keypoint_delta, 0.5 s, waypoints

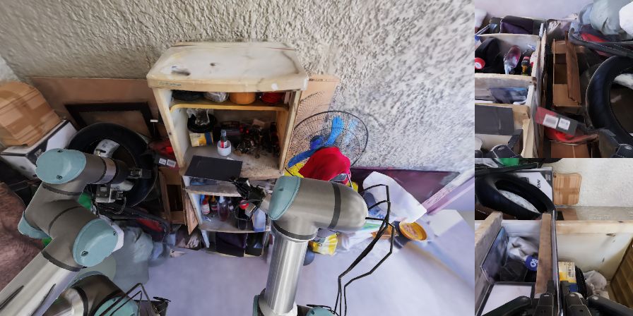R -19 699 548, -76 0 65, 0 -100 0, 10. L -367 549 456, 3 81 59, -100 0 4, 87. Camera 705, 0 71 70, 100 0 0

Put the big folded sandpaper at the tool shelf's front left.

R521493412522572522521428521 L500500500496500500504500500
